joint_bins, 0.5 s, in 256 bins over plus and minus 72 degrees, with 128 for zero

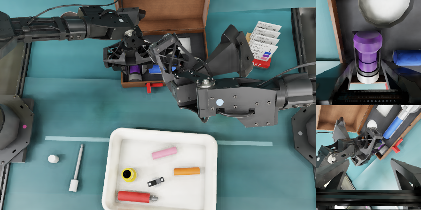R joints 4 8 -1 -41 73 155, 100 -22 251, 63 23 -74, -57 -51 -64, 68. L joints 28 25 7 -4 59 -65, 187 82 32, -6 -1 -100, 6 -100 1, 42. Camera -159 -11 792, 30 3 -95, 2 -100 -2

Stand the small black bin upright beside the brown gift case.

111 128 140 128 131 122 255 128 121 123 128 136 128 155
